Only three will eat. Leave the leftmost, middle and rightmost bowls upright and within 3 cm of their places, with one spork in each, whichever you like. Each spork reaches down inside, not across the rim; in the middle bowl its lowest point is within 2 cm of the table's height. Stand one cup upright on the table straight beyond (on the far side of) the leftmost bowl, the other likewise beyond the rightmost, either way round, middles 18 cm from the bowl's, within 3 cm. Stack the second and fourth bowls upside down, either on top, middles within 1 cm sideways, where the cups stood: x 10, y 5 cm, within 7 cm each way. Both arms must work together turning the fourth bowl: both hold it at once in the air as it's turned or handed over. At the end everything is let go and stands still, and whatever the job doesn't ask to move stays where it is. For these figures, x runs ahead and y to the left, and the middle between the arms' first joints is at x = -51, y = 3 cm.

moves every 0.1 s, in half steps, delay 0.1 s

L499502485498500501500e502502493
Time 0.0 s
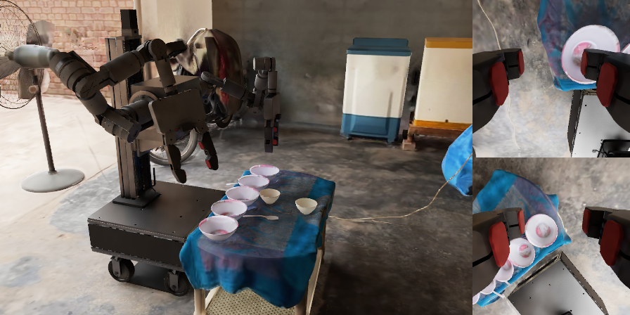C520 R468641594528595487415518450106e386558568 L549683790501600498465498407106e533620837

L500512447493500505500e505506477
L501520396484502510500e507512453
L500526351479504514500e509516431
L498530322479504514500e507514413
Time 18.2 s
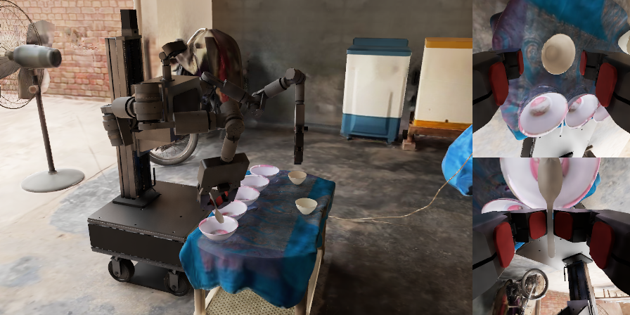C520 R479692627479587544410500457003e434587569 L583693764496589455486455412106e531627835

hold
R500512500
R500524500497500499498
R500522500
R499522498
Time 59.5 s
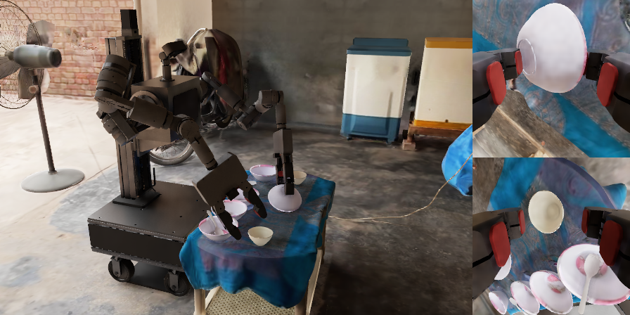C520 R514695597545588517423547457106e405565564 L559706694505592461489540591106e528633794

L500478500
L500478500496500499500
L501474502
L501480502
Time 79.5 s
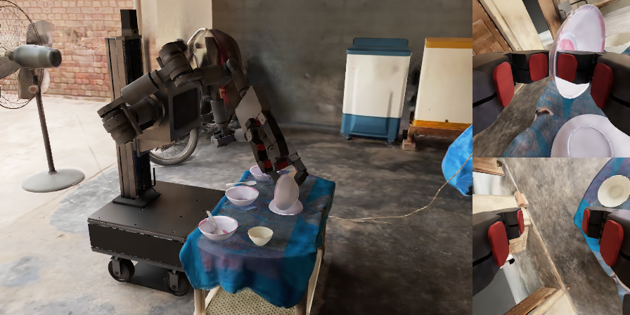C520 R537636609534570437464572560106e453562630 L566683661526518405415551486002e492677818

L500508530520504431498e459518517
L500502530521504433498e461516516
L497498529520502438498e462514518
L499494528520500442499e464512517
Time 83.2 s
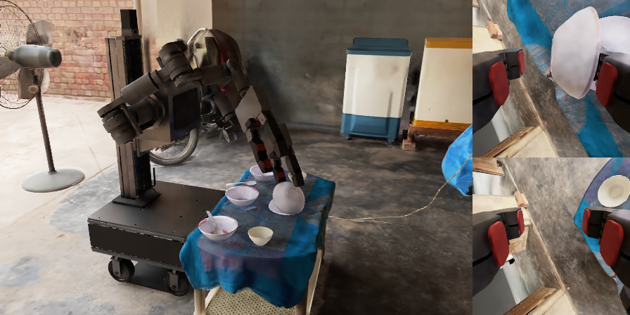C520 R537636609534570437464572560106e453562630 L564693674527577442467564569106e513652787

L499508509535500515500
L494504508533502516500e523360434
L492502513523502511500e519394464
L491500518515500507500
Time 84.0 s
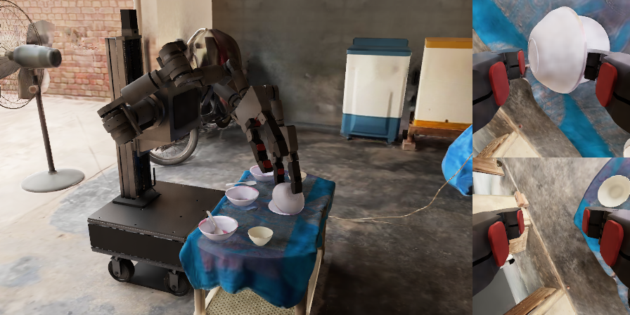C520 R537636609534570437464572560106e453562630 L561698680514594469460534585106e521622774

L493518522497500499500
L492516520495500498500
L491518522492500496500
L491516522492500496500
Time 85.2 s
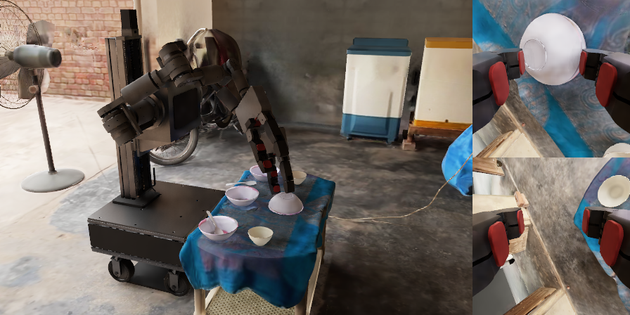C520 R537636609534570437464572560106e453562630 L555704692518589459462545581106e524641794

L496488512e494508494
L496480512
L498486507
L501484502
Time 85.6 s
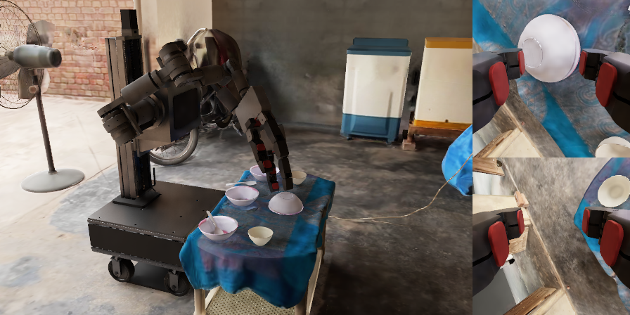C520 R537636609534570437464572560106e453562630 L554701695518590460462544581106e524642795

L500476500
L500480500
L499480498
L501476497
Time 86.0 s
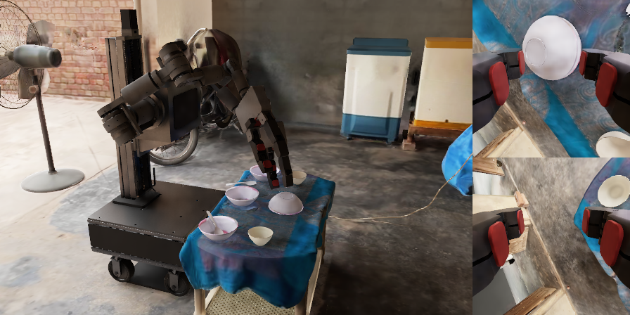C520 R537636609534570437464572560106e453562630 L554698695518590460462544581106e525640794

L503482497
L502494499
hold
hold
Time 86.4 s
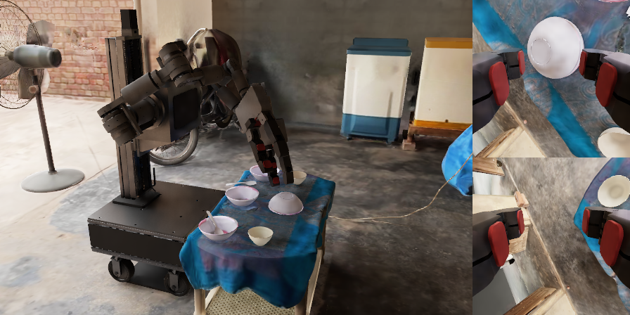C520 R537636609534570437464572560106e453562630 L554694695519590460462545581106e525638793

hold
L479502505503502503500e501498497
L426510524510510509500e503494497
L366522558520522514500e506490500
L326530600531532516500e506486500
L322530644540538516500e508482499
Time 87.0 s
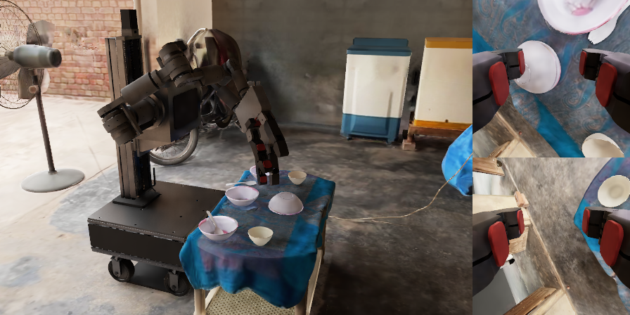C520 R537636609534570437464572560106e453562630 L534698703507594468468533589106e526636792

L347522671544540510500e508482499
L387514678542538504500e506484500
L430506654534532501500e504488501
L466502601523520498500e503492501
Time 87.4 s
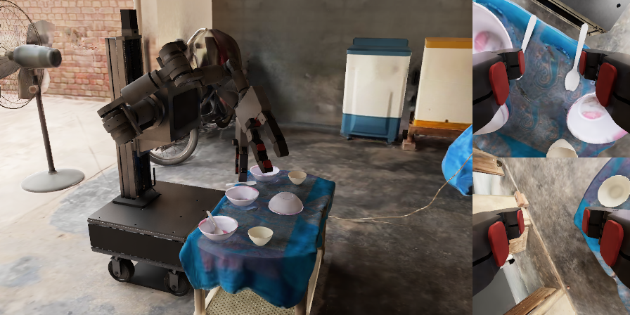C520 R537636609534570437464572560106e453562630 L505702737496600496493504600106e527633792

L491500539510508499500e502496499
L498500507
hold
hold
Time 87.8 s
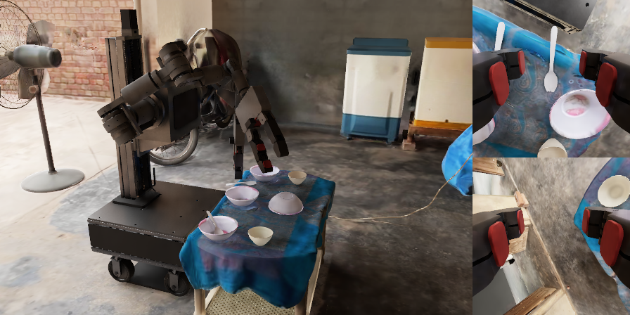C520 R537636609534570437464572560106e453562630 L503702746497600504499496600106e528632792

hold
L502510499500500500460
L504522501498500501460
L504528501498500501460
L503528503500500500460
L501520502500500500490
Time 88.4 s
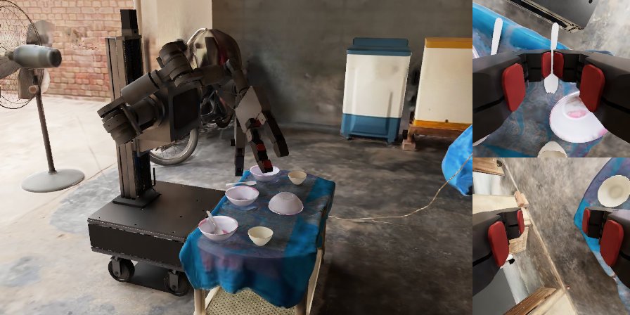C520 R537636609534570437464572560106e453562630 L504706746497600503499497600015e527635794

L501520502500500500481
L502524499
L502516499
L500518500e487526498
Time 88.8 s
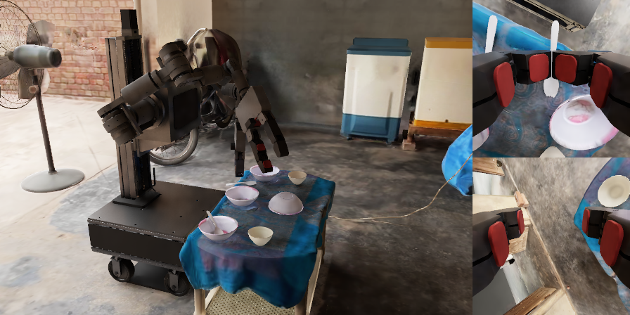C520 R537636609534570437464572560106e453562630 L504710746497600503499497600001e527638796

L500524500e483534500
L498518501
L500518500
L501524502
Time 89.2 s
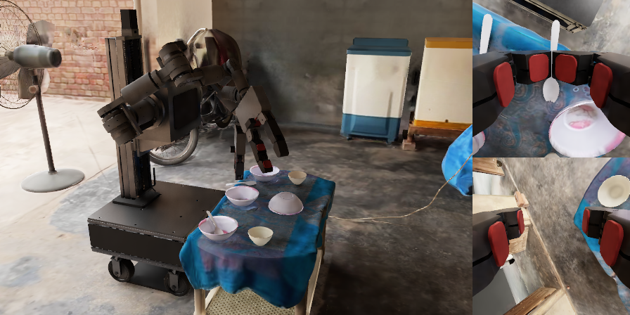C520 R537636609534570437464572560106e453562630 L504714746497600503499497600001e524643796

L498526501
L498526501e480534503
L498522501e477536500
L499520503
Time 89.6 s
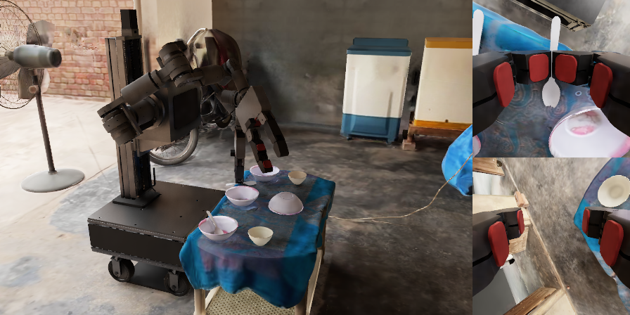C520 R537636609534570437464572560106e453562630 L504719746497600503499497600001e522647797

L500512500
L499508498
L502504493499496498500e487516494
L505500490497490497500e484518491
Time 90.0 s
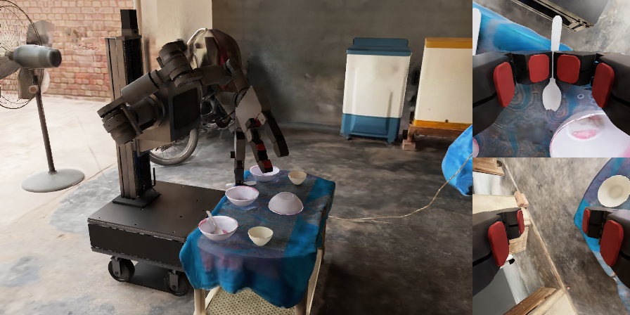C520 R537636609534570437464572560106e453562630 L504721746497600502499497600001e520649797

L506500487497488497500
L507500485497488497500
L509500482497488497500
L510500481497488499500
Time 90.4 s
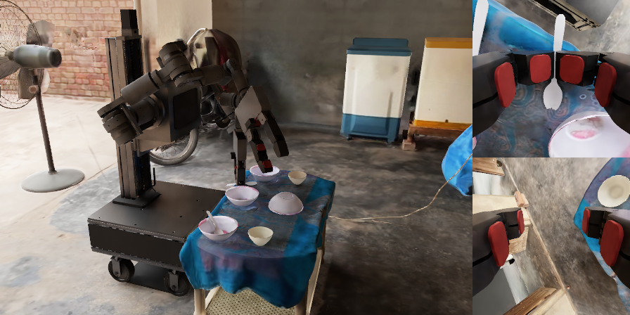C520 R537636609534570437464572560106e453562630 L505721743500600501491499600001e518652796

L514502480498488501500
L516502479500488500500
L518500479500488500500e492502484
L520500480500488500500e493502486
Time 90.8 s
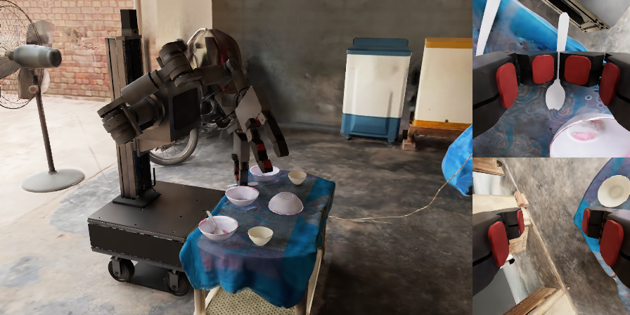C520 R537636609534570437464572560106e453562630 L508722740499600500482500598000e518651794

L520500478499488498500
L520502480499490498500
L516502486500492500500
L516500486500494500500
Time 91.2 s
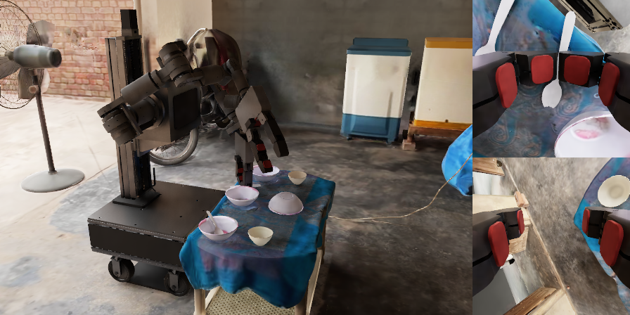C520 R537636609534570437464572560106e453562630 L512722736500600500475500597000e517650791

L521500482500492500500
L519500483498492501500
L519500483498492501500
L522500484500492500500
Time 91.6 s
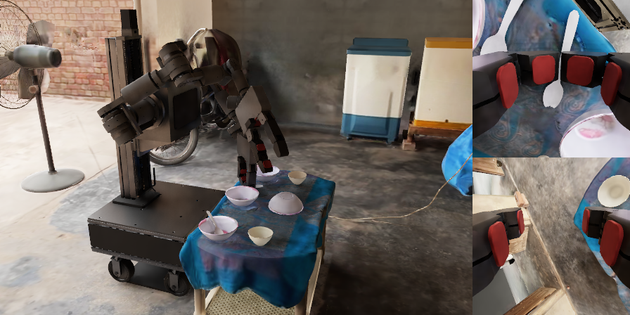C520 R537636609534570437464572560106e453562630 L515722733499600500469500595000e518649790

L522498484500492500500
L513488489
L503478497
L503472501499504498500
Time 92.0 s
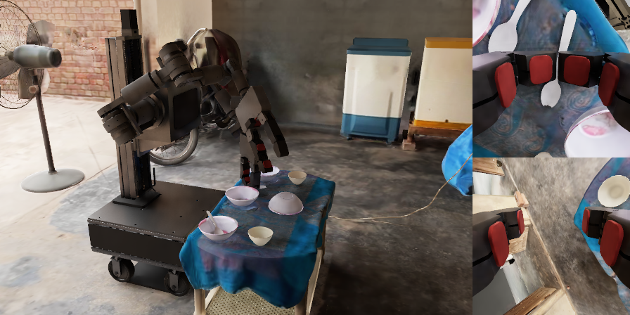C520 R537636609534570437464572560106e453562630 L519721730499600500465500594000e519647788

L501472504500508500500
L501480504500508500500
L504480505500510500500
L505474507500514500500
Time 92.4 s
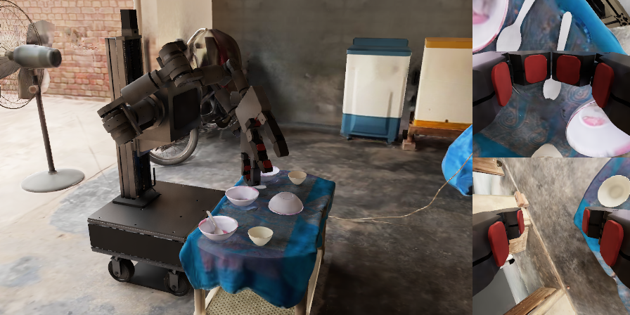C520 R537636609534570437464572560106e453562630 L519716731499600500470500595000e520644787

L502482506500510500500
L502482506500512500500e515478507
L505478509500516500500e520470510
L505484507500510500500
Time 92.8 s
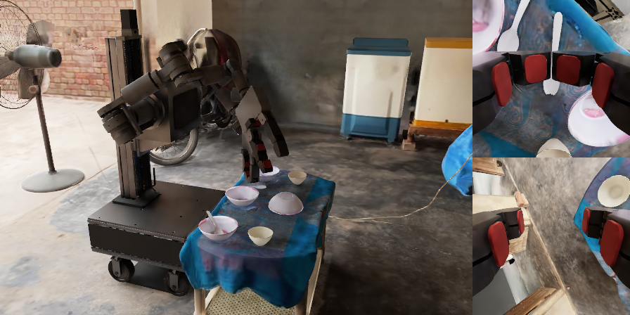C520 R537636609534570437464572560106e453562630 L520712732499600500479500598000e522641788

L501496502
hold
hold
L500504500500500500540
L498510501500500500540
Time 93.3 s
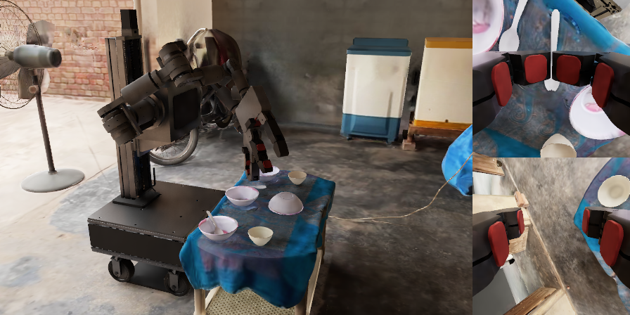C520 R537636609534570437464572560106e453562630 L520710733500600500482500598001e523639789

L496518501500498500529
L497526503500498500488
L498518501500500500508
L500514500500500500521
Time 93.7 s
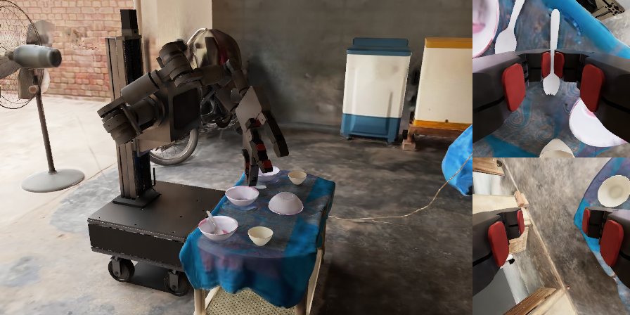C520 R537636609534570437464572560106e453562630 L519714733499600500481500598027e523641790

L500518500500498500494
L500516500
L498514501500500500513
L500510500499500498491
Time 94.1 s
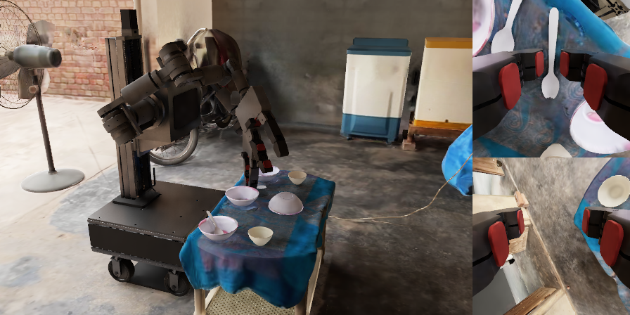C520 R537636609534570437464572560106e453562630 L519717733499600499481501598031e522643791

L500508500e488516496
L500506500500500500518e489514493
L500506500
L500504500500500500493
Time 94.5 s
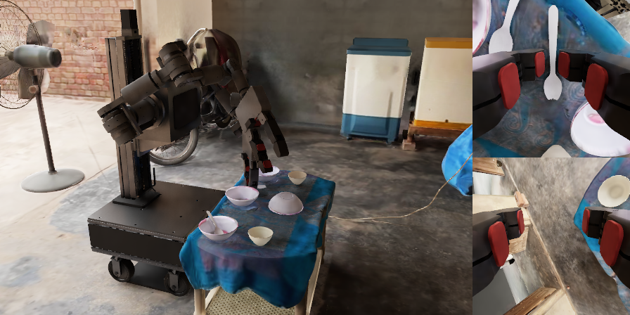C520 R537636609534570437464572560106e453562630 L520718733500600499481501598023e521645791

hold
L500502500500500500508
L500502500500500500494
L500502500500500500490
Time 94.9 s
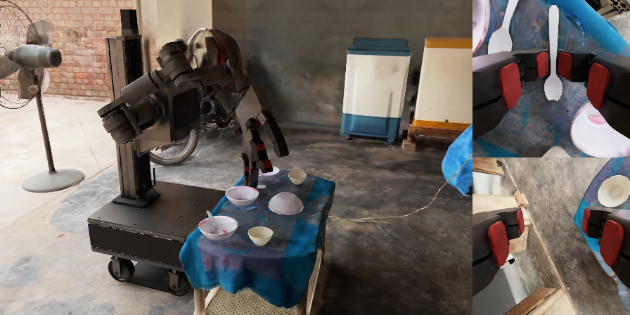C520 R537636609534570437464572560106e453562630 L519719733500600499481501598014e521645791

L500500500500500500488
L500500500
L500500500
L499504503
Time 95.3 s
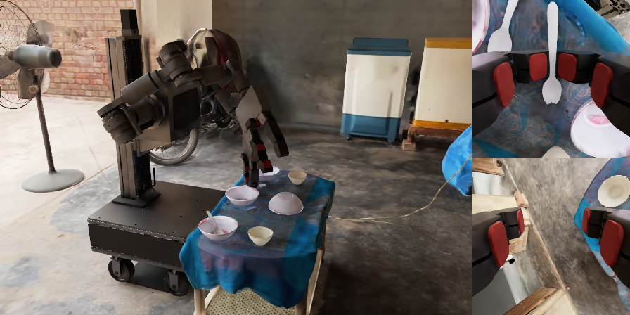C520 R537636609534570437464572560106e453562630 L519719733500600499481501598002e521645791

L501504502
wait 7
L500494500
L501490502
L502482499
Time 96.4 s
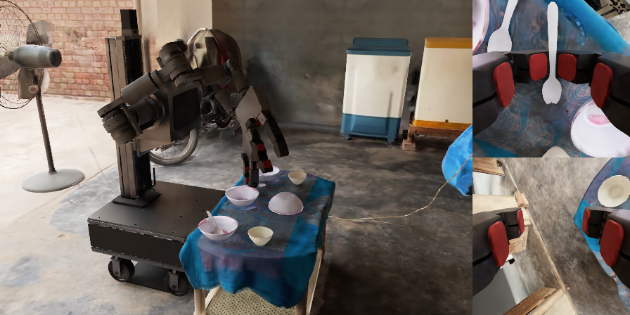C520 R537636609534570437464572560106e453562630 L519719733500600500481500598002e521645791

L500476500
L500472500
L501472502
L500472500
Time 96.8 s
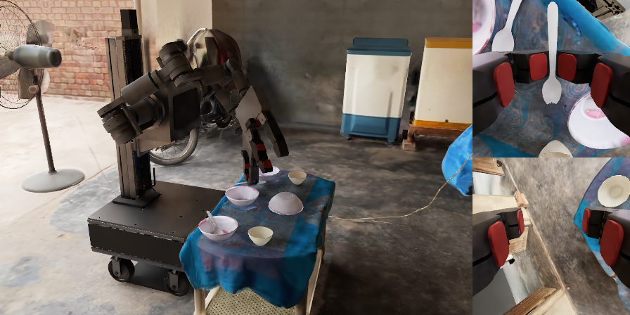C520 R537636609534570437464572560106e453562630 L519714733500600500481500598002e522643789

L500472500
L500480500e516472503
L500480500e519468506
L500474500
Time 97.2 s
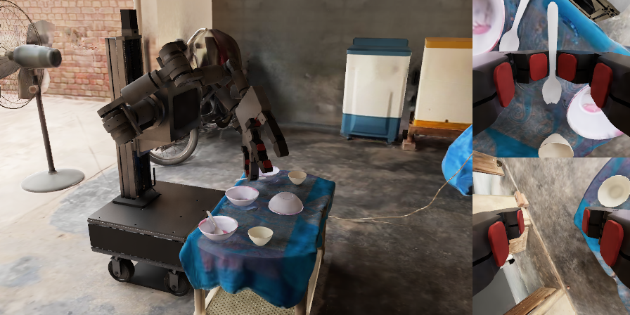C520 R537636609534570437464572560106e453562630 L519709733500600499481500598002e523639788

L500482500
L500482500
L500474500e513470500
L500480500e514470504
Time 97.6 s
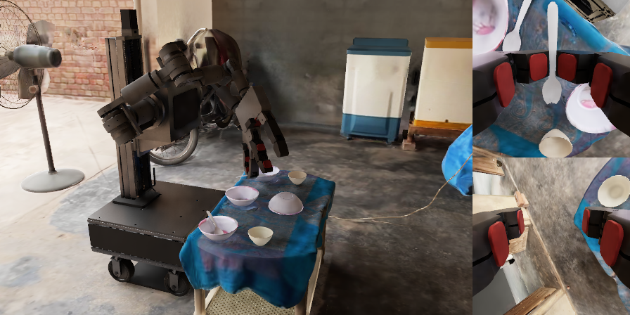C520 R537636609534570437464572560106e453562630 L519704733500600500481500598002e525635788

L500480500
L500476500
L500482500
L500492500
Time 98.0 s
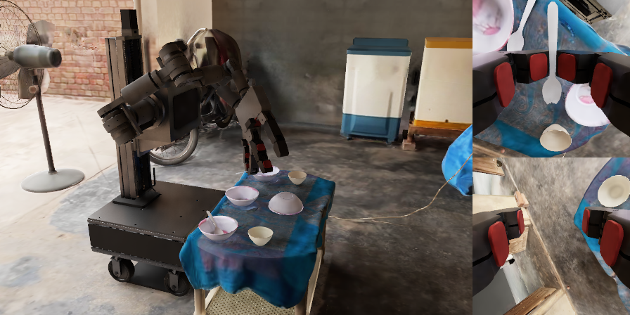C520 R537636609534570437464572560106e453562630 L520700733500600499481501598002e527630788

Le505490502
Le506492504
hold
hold
